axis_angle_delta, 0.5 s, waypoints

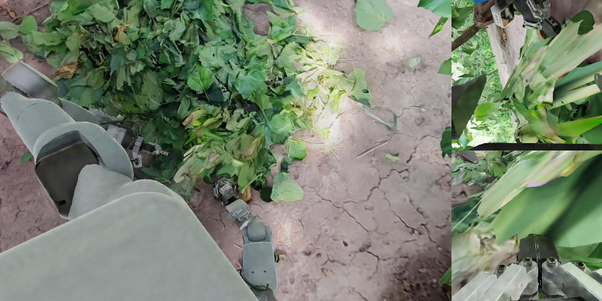R 196 216 126, 3 97 -25, 100 -3 0, 0. L 127 316 222, 55 -78 -31, -6 33 -94, 100. Camera 123 20 1287, 15 19 -97, 79 -61 0

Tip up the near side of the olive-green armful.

right position: 1.0 0.4 3.3; rotation: 0.99 -0.11 -0.12 4.5
left position: 0.0 0.0 0.0; gripper: 10.1
